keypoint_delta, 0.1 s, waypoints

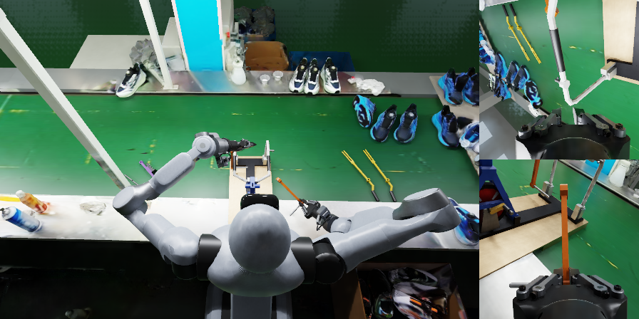R 281 1225 546, -41 56 72, 70 -31 64, 10. L 55 1042 751, 70 57 43, -68 71 17, 19. Camera 1330, -1 84 54, 100 1 0

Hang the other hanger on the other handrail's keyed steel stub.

R466494512520492519510501502 L501500499496503502502497501
